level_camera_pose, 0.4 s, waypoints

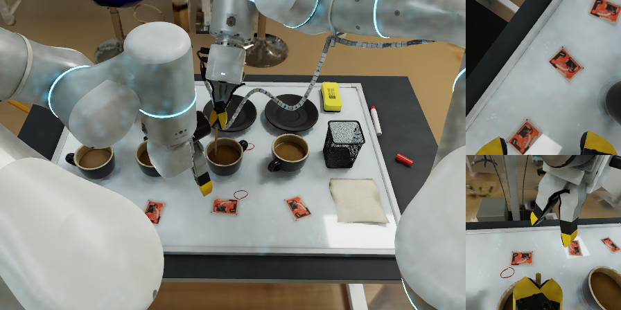R -31 666 630, -16 72 -68, -99 -8 14, 4. L -80 721 518, 0 100 0, -54 0 84, 67. Camera 831, 1 77 64, 100 -1 0
R492667408484572432401492514004 L480680380500600500446500584067

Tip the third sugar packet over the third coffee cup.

R495667403490565424401502515000 L480680380500600500446500584068
